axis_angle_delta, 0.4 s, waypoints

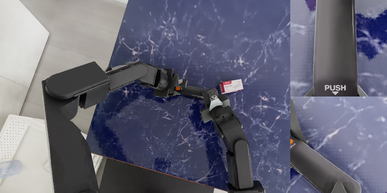R 416 -43 75, 62 48 -62, 63 -77 3, 0. L 424 47 22, 2 -70 -72, -100 -2 -1, 32. Camera 227 126 1111, 13 3 -99, 24 -97 0

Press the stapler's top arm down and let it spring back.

right position: -0.4 0.3 0.8; rotation: -0.45 0.89 0.10 6.2
left position: 0.0 0.0 0.0; rotation: 0.45 0.82 -0.35 0.9; gripper: 0.0
